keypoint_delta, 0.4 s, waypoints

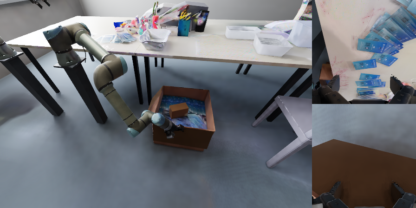R 157 879 533, 53 83 19, -85 52 7, 87. L -969 176 1376, 57 82 -8, 14 0 99, 87. Camera 450, -2 72 69, 100 2 0

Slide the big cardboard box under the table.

R507513499504497501496502500 L500500500499500495500500504
